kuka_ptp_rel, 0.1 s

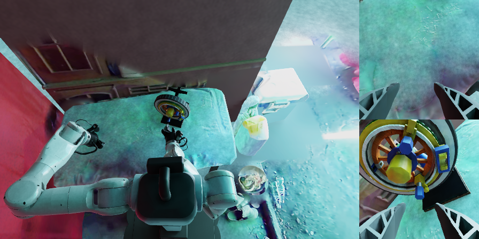R joints 86 84 -127 -105 50 -9 -44, 466 -8 132, 94 5 -35, -22 -68 -70, 45. L joints 70 15 -55 -111 -63 43 -35, 350 380 213, 26 -22 -94, -64 -77 0, 51. Camera -169 -33 1320, 50 -3 -86, -5 -100 0

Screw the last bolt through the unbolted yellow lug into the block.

R: GRIP(45.1)
L: GRIP(51.7)
